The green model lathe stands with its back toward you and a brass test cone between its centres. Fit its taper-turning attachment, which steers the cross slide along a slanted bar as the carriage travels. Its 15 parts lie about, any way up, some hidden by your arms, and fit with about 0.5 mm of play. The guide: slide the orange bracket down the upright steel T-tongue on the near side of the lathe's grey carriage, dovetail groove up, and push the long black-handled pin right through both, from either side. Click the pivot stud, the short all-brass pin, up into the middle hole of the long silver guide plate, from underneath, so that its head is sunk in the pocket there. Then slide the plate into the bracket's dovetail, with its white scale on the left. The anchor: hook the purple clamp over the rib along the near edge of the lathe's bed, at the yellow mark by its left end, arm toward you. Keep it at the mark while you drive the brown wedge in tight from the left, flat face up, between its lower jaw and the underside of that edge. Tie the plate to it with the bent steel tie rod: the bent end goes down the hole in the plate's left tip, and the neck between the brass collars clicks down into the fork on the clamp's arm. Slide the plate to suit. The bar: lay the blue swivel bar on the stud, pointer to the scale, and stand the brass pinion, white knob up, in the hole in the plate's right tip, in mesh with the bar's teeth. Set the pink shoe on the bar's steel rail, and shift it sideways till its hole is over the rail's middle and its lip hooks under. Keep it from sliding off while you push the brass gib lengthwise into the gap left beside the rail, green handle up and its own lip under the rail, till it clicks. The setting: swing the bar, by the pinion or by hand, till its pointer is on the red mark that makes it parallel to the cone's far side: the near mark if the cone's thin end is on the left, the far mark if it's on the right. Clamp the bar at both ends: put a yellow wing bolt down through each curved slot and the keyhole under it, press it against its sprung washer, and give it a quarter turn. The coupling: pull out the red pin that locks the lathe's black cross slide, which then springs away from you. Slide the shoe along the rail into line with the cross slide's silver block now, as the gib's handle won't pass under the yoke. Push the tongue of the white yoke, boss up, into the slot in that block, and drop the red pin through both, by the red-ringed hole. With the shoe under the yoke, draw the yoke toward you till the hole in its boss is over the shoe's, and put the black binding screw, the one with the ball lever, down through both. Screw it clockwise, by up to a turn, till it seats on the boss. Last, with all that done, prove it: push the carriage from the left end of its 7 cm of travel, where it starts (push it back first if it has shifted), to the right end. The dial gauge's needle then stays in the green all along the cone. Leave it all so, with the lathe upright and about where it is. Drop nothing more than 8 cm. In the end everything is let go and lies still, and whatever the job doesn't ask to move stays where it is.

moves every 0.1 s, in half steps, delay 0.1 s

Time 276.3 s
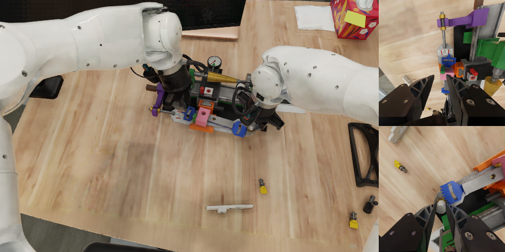C562 R549680345499600500429499570018e577570285 L500662351525596491533501595027e434569306

R500498500500500500495
R500500500500500500495
R500500500500500500505
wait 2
R500500500500504500500
R500500500500508500500
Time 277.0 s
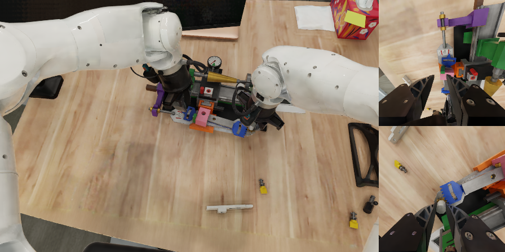C562 R549680345499600500429499571018e577570285 L500662351525596491533501595027e434569306

R500500500500512500500
R500500500500516500500
R500500498500518500500
R500500498500518500500
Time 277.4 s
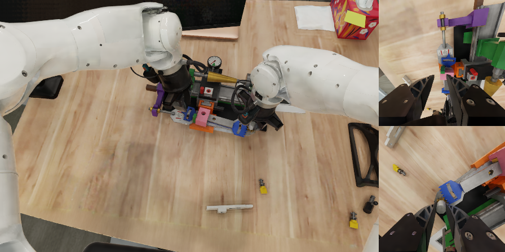C562 R549679345500600501436499577018e577570285 L500662351525596491533501595027e434569306

R502500498500514502500
R502502498500512502500
R502502500500508500500
hold
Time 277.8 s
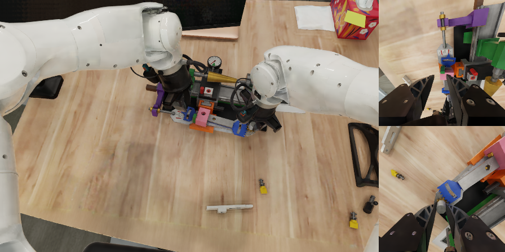C562 R549679345499600501443499582018e577571285 L500662351525596491533501595027e434569306

hold
hold
R500502500500500500514
R500500500500500500508
